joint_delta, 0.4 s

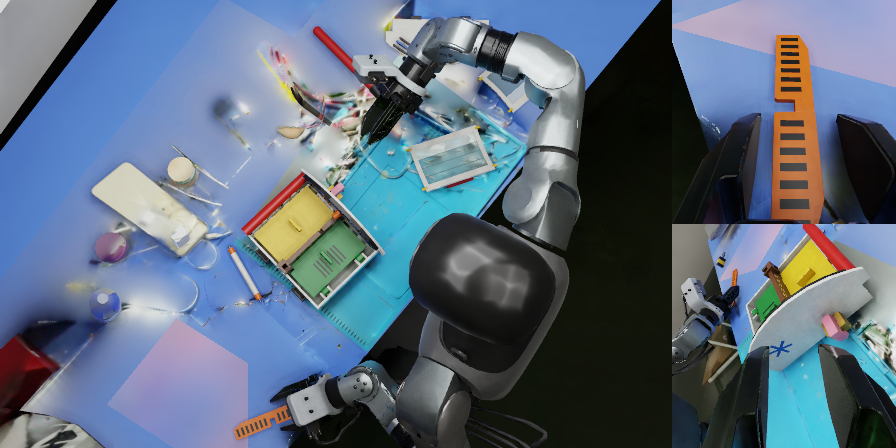R joints -56 -78 47 14 81 43 68, 266 -152 161, 11 89 -44, 57 -42 -71, 26. L joints 22 25 -17 -19 -37 -15 64, 151 288 6, 52 71 -47, 80 -59 -1, 42. Camera 130 154 1206, 10 -15 -98, -84 -55 0

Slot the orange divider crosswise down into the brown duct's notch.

R500500500500500500500499 L496503505502489507502501
